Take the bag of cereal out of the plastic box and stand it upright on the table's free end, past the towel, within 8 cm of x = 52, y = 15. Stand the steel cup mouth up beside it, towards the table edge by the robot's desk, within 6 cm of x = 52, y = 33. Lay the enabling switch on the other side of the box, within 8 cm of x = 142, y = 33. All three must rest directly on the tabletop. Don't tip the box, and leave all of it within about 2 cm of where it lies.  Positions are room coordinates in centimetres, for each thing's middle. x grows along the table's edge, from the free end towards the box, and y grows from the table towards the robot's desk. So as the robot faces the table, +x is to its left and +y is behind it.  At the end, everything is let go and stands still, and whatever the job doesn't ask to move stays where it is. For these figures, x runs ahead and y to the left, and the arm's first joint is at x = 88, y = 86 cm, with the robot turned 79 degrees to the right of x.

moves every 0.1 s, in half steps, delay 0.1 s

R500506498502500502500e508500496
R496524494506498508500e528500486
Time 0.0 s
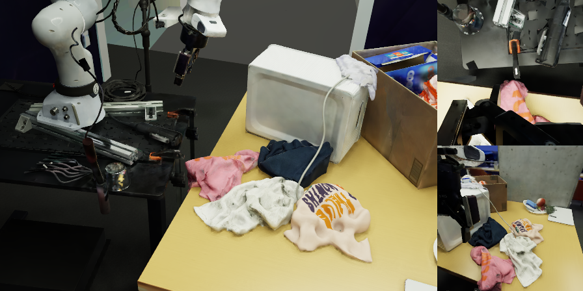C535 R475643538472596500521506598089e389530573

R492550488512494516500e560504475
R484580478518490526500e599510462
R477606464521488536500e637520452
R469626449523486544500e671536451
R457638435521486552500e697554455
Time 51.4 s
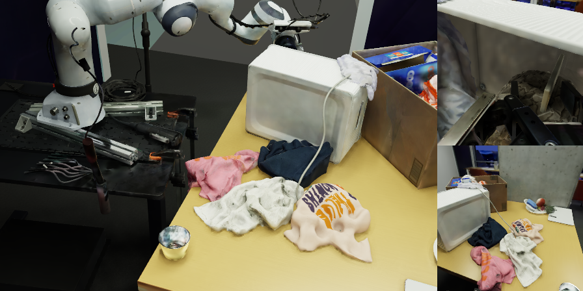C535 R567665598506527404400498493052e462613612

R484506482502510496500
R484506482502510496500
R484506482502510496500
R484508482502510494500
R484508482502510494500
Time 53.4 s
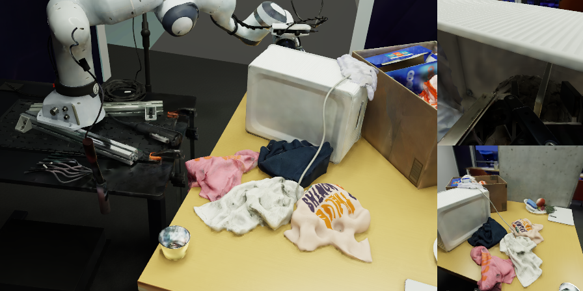C535 R563666593497528404400500503052e463612610

hold
hold
hold
R502500500500498500460
R502500500500498500460
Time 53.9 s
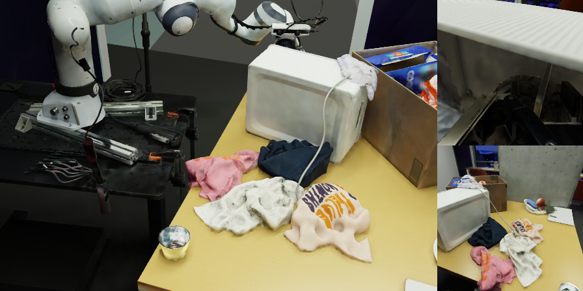C535 R563666592497528404400500503050e463612610

R502502500500498500460
R502504500500500500461
R502506500500500500470
R502506500500500500479
R502506502500500500488
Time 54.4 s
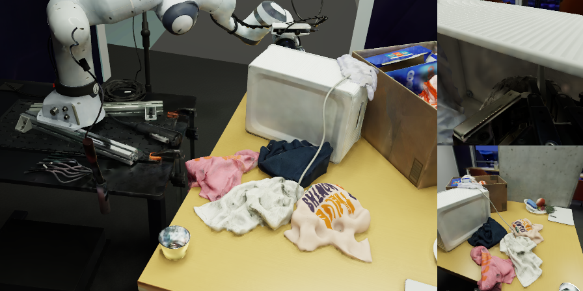C535 R563665592498528404400500503009e463611610

R502506502500500500493
R502506502500500500494
R502506502500500500494
R502506502
R502504502
R502504502
R502504502
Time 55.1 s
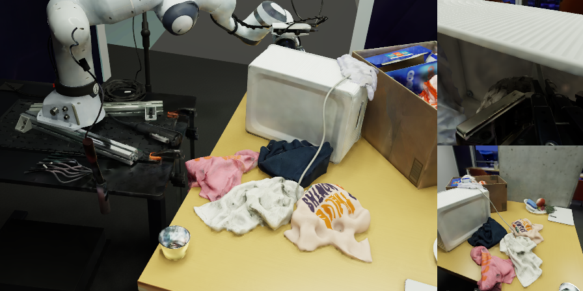C535 R563665592498528404400500503006e463611610

R502504502
R502504502
R502504502
R502504502
R502504502
R502504502
R502504502
R502504502
R502504502
R502504502
R502504502
R502504502
R502504502
R504496502498496504495
R506486504494494508495
R510478508490490512495
R512470512488486516495
R516462518486484516495
R518456522488482518495
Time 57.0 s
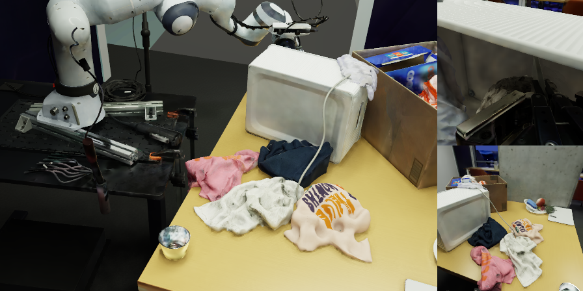C535 R564665593499526403400498500006e463611611

R520456522490484514495
R520456520490484512495
R518456518492486510495
R520454516492486508495
R520452514492488506495
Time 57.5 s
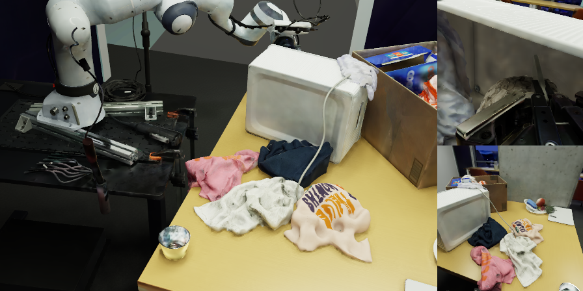C535 R566664597506524403401492492006e462612613

R516452510492490504495
R512454506492492504495
R510454502492494504495
R510452500492494504495
R510454500492494502495
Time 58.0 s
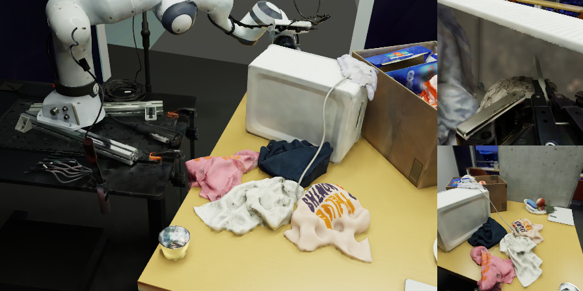C535 R567664599508524403401491490006e462612613

R510454500492494502495
R506454498492496502495
R504460498492498502495
R500470498
R496484498
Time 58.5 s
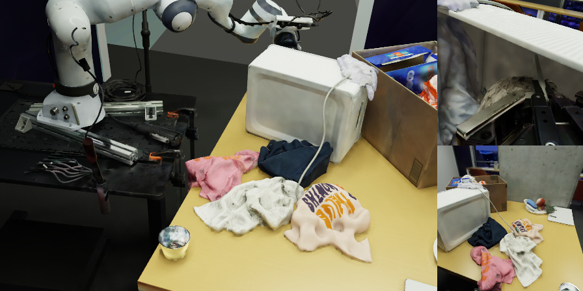C535 R569660599510522403401489487006e462610613

R494496498
R492502498
R494502498e500498500
R496502500
hold
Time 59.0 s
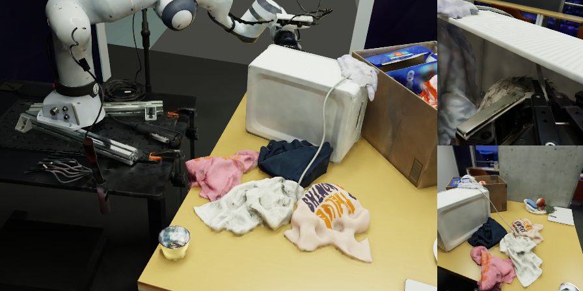C535 R568658599510520403401488487006e462609613

R498504502e500498500
R498504500e500498498
R498506500e500498498
R498506500
R500506500
R500506500
R500506500e500498498
R500506500e500498498
R500504500e500498498
Re500496498
hold
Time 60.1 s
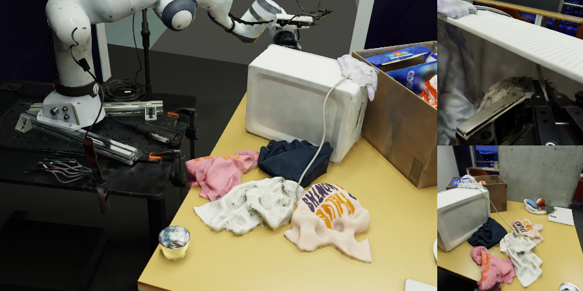C535 R568658599510520403401488488006e462609613

hold
hold
hold
hold
R508498516500492498495
R517498532500486500495
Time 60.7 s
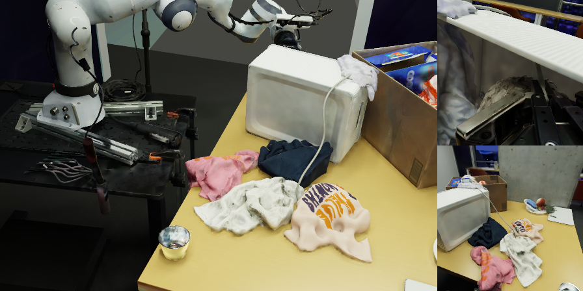C535 R568658599509521403401489488006e462610614

R525490550502478500495
R531482561502474500495
R533470569502470500495
R535458571502468500495
R535452569502466500495
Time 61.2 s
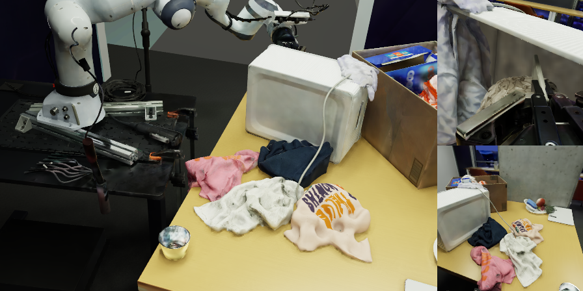C535 R570658607517523404402491480006e460609616

R533452563502466500495
R527456554502470500495
R519468534502476502495
R516472528500478502495
R516478526500480502495
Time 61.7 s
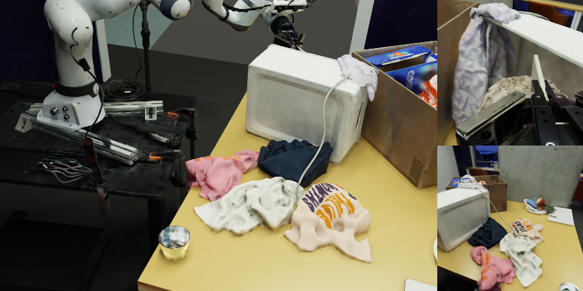C535 R575652619532525409406494465006e459602618

R516480526500480500495
R514480526500482500495
R512480524500482500495
R512480524502482500495
R510480524502482500495
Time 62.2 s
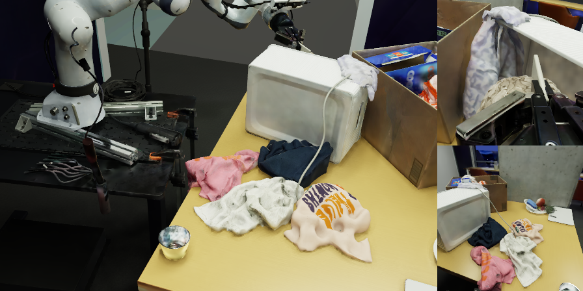C535 R577650623537525411409494460006e458599618

R510480524502484500495
R508482518500486500495
R506486512500488500495
R506490508500488500495
R506490508500490500495
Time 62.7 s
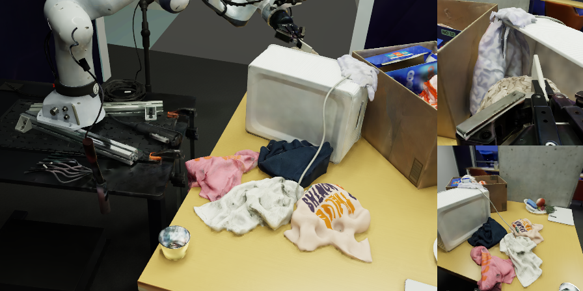C535 R578648625540526412410495457006e458596618

R506490508500490500495
R506490506500490500495
R502494504500492500495
R496504500500494502495
R492516500
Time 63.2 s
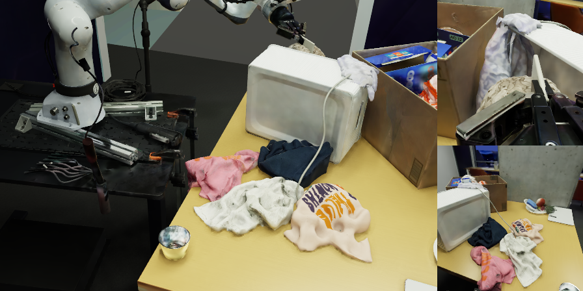C535 R579645626544526414411496454006e458594617

R490524500
R492524500
R496516500
R500506500
R504498500
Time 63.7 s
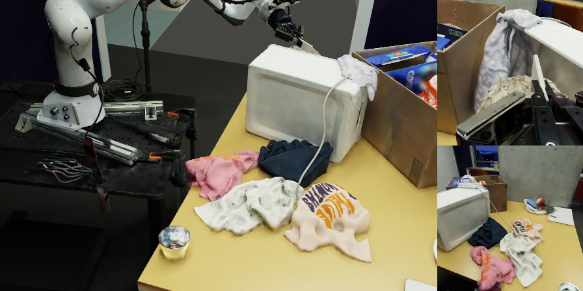C535 R578648626545526414412494452006e458591616

R504496500
R504496500
R504496502
R504496502
hold
hold
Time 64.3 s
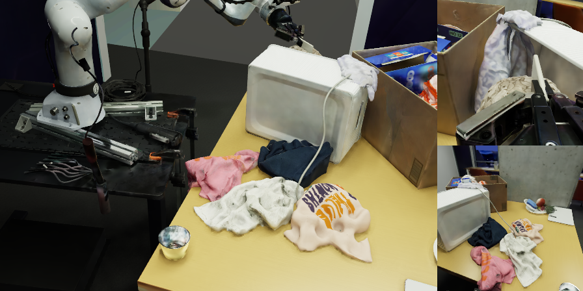C535 R578647626545526414412495453005e458591616

hold
R500506502
R500506502
R500506502
R514486524502484500495
R527464548504468498495
R531428559506458496495
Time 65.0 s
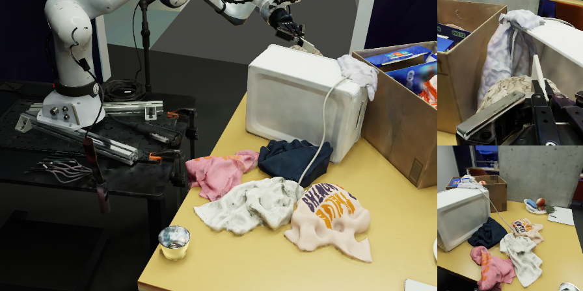C535 R580647628547527416414496450005e457590615

R525398556504456496495
R507364532502466498495
R496346508500476502495
R486336490498484502495
R482336484496488504495
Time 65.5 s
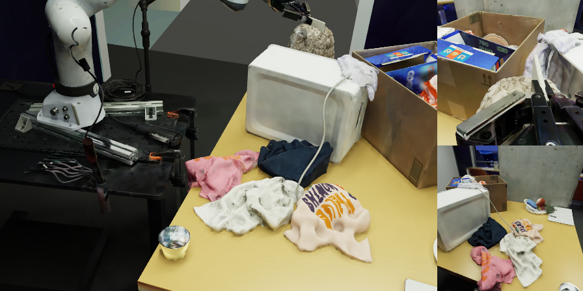C535 R586631638563528428425502434005e455580613

R480342484496488504495
R480348486498490504495
R478356476500492506495
R477360464500494506495
R471376431500498506495
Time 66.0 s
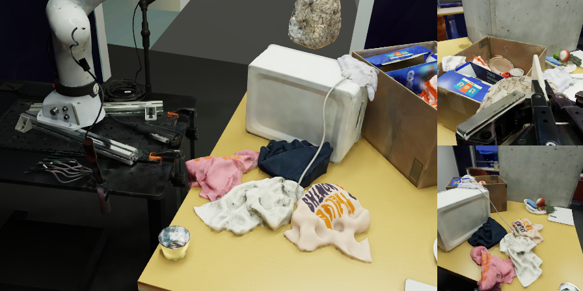C535 R586597636567526431428502430005e449565607

R466392403
R464432391500502506495
R460464387500504506495
R458488391498504506495
R461502423
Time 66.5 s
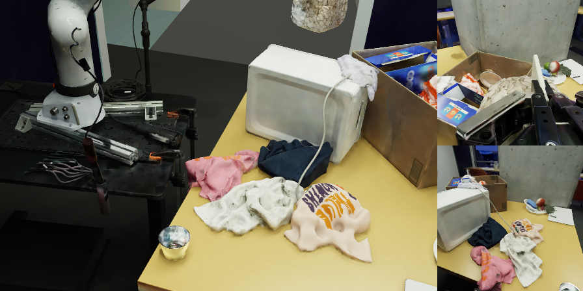C535 R584579622566527429426502432005e443555599

R459506425500502504495
R457508419502504502495
R456506407502506500495
R461504421
R459504417502506498495
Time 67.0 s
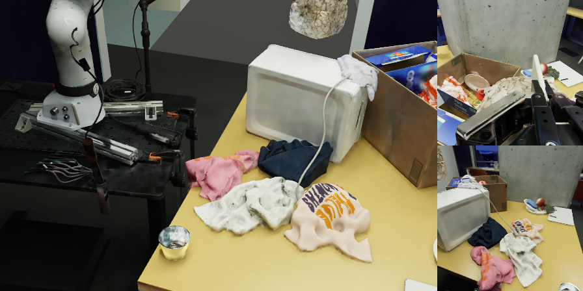C535 R581578606562527426424498435005e438548593

R458506413504506498495
R456506405504508498495
R459506421504506498495
R459504417504506498495
R457506415504506498495
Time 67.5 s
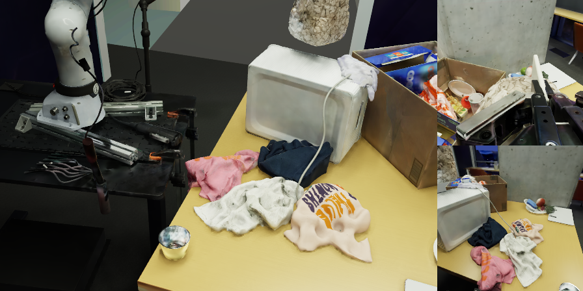C535 R578579591558527423421498439005e434544588

R456506407506508498495
R459506423506506498495
R457504419504506498495
R457504417504506498495
R454506407504508498495
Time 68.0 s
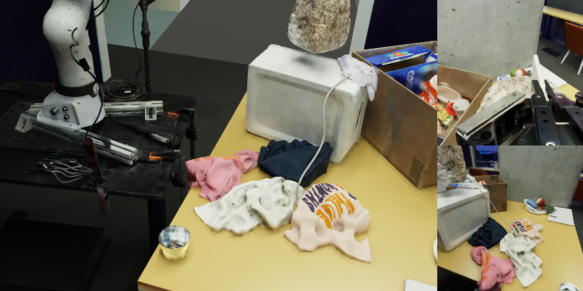C535 R575579576555527421418498443005e430541584

R459506425506506498495
R457508423506506496495
R455508419506506496495
R454510411504508496495
R457508427504506498495
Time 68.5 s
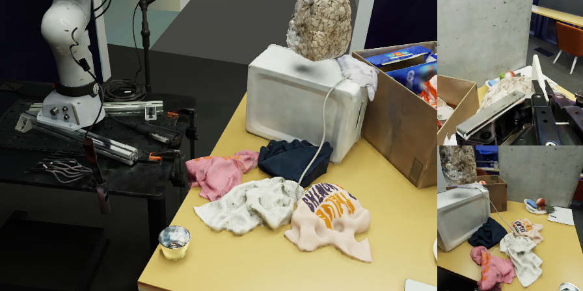C535 R572579562551527418416498447005e426539581

R457510425504508498495
R457512423504508496495
R456514413504508496495
R459512429504506496495
R457514425504506496495
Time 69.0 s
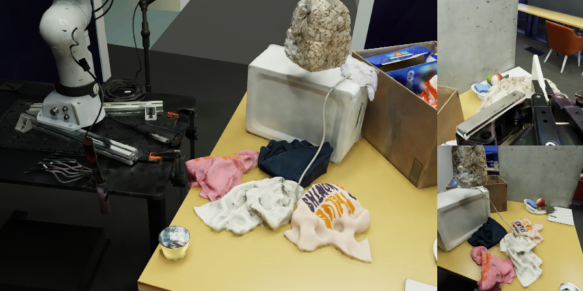C535 R568581549547527416413497451005e423537578

R455516423504508496495
R453518415502508496495
R459514433502506496495
R457518431502506494495
R455520429502506494495
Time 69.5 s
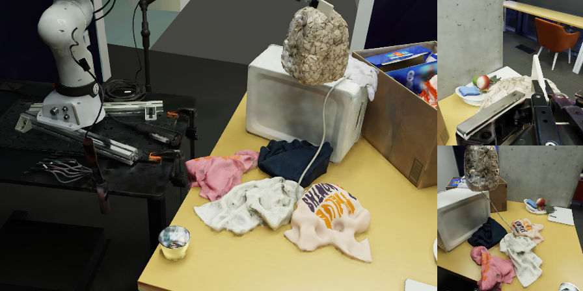C535 R564584533541528413410497456005e422537575

R453524421500508494495
R459518435500506494495
R457522433500506494495
R455524431502506494495
R451530423502508496495
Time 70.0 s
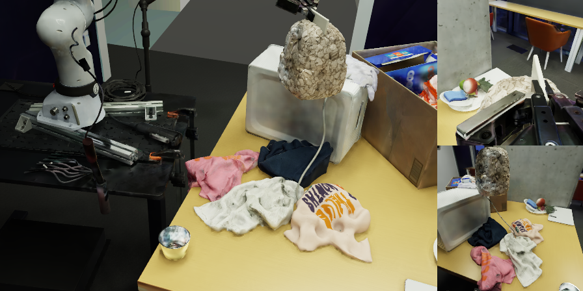C535 R560589521537528411408498461005e421536573

R457522439500506496495
R457526437500506496495
R457530435500508494495
R453536427502508494495
R461530441502506494495
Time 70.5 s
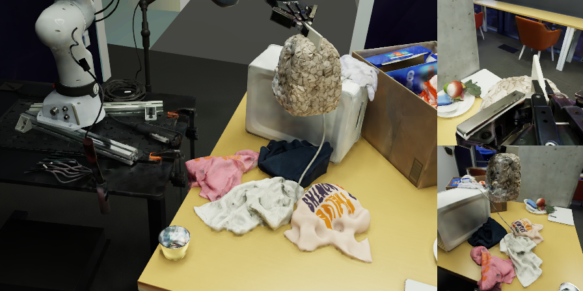C535 R554594507532528409406497466005e421536571

R463532437502508494495
R463534435500508494495
R461540427500510494495
R467536441500506496495
R467538437502508496495e500502474
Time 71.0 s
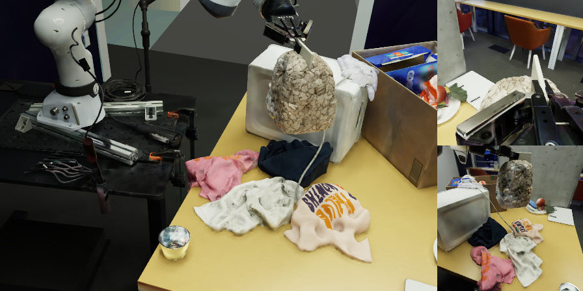C535 R548600494526528408404498472005e421537568

R465538433502508496495e500504472
R463540425502510494495
R469532439500508494495
R469534441500508494495
R471536441500508494495
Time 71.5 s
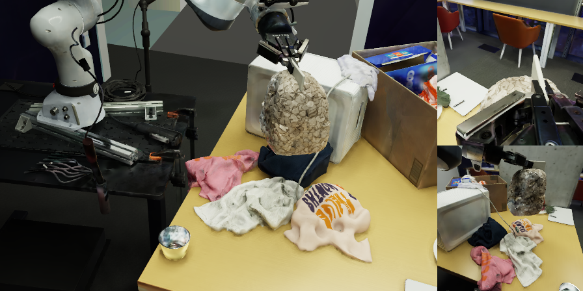C535 R543607481521528406403497478005e423538564

R467540431500508494495
R473532444500506494495
R471532435502508494495
R471534431502508494495
R471536423500510494495
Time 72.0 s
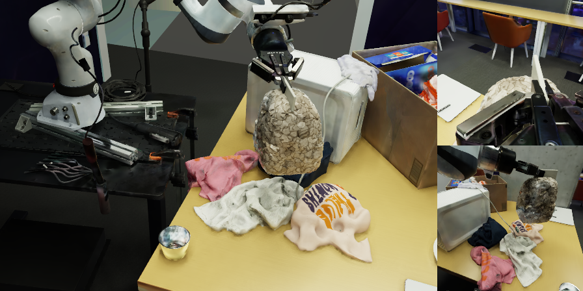C535 R538614470516528405402497483005e426540560

R479528438500508494495
R479530434500508494495
R479532430500508494495
R475536422500508494495
R479530436500508494495
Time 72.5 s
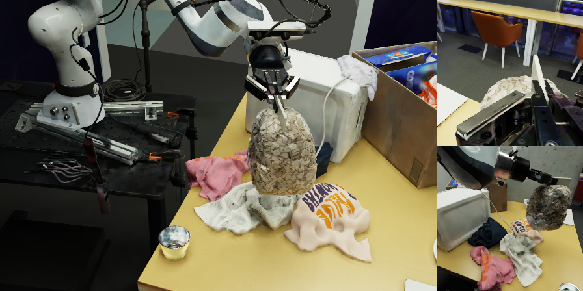C535 R533619459511528405401497488005e428542556

R477532432500508494495
R477534430500508494495
R475538422500510494495
R481530436500508494495
R481538434500508494495
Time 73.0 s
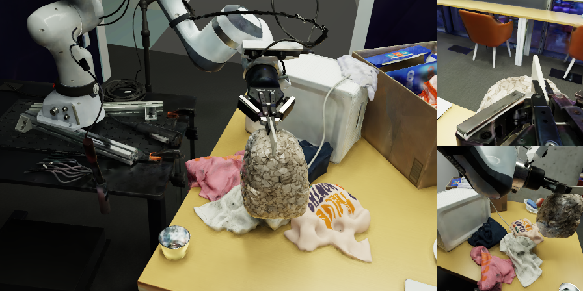C535 R527626445505528404400497494005e432547551

R481544434500508492495
R477552428500508492495
R481542442500506494495
R483554448500506494495
R487564454498506494495
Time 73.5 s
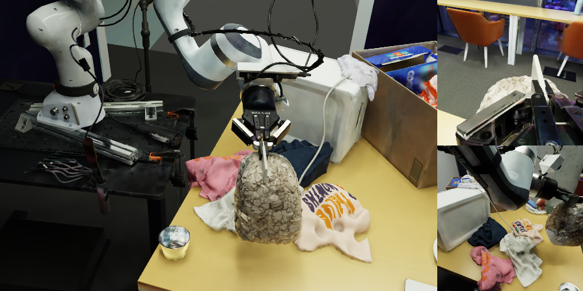C535 R523634435501528404400497498005e436551546

R487576456498508492495
R491562464498506494495
R491570470498506494495e521540464
R492572476498504494495e519542466
R490574480498506494495
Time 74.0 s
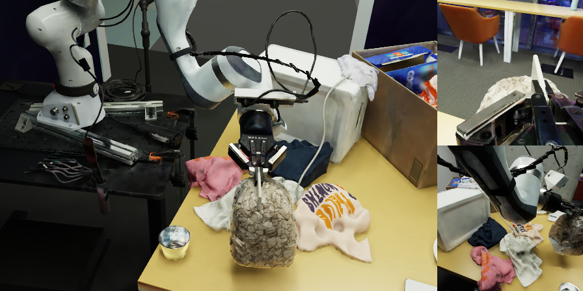C535 R521648429498528404400497501005e441559540

R488564484498506494495
R490556486496506494495
R492544490496506494495
R494534490496506494495
R492526492496506494495
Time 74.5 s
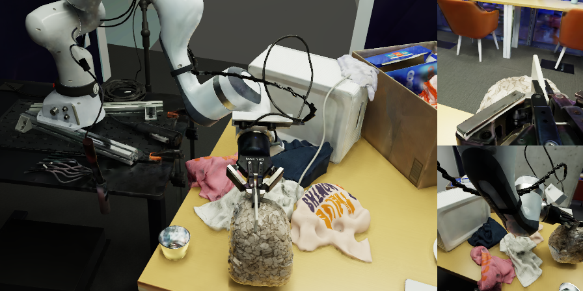C535 R521660427497529404400497502005e444565537

R492520492496506494495
R490512494496506494495
R490512494496504494495
R490512496496504494495
R490514496496504496495
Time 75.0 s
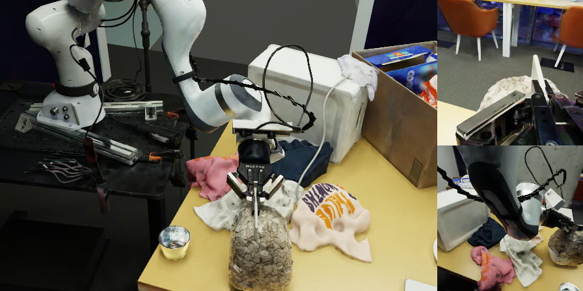C535 R521665426497529404400498502005e446568536

R490514496496504496495
R490508496496506496495
R488508496498506494495
R488508498498506494495
R488508498498504496495
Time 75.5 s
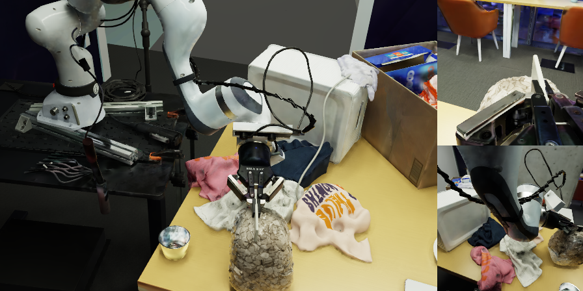C535 R521666426497529404400498502005e446570535

R486508498498504496495
R486508498498504496495
R488508500
R490508500
R492506502
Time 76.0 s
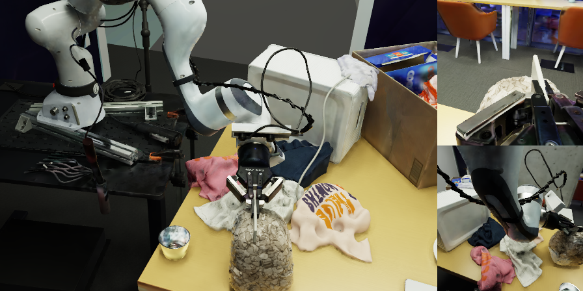C535 R520666425496528404400499504005e446570535

R494506502
R494506504
R496506504
R496506504
R496506504
R496506504
R496506504
R496506504
R496506504
R496506504
R496506504502500500540
R496506504502500500540
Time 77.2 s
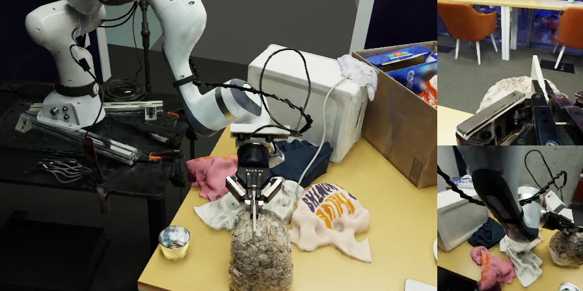C535 R520666425496527404400500504006e446570534

R498504504502500500540
R504502504502500500540
R510502504502498498540
R512502506502498498540
R510504506502498498535
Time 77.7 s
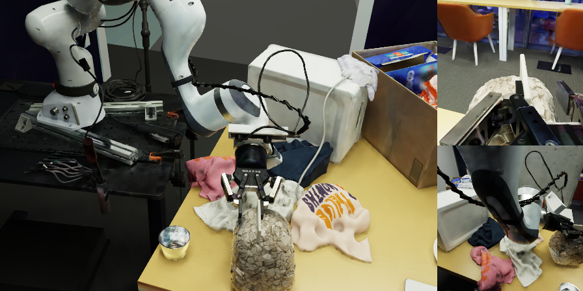C535 R518666425495526404400499505042e446570534

R510504506502498498527
R510506504502498498518
R508506504502498498510
R508506504
R506504502
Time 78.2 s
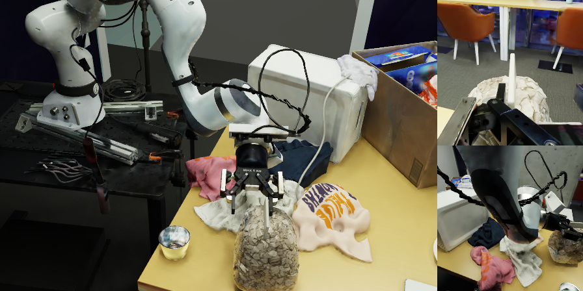C535 R519666425495527404400500505078e446570534

R504504500
hold
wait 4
R502488524
R503474550
R501474550
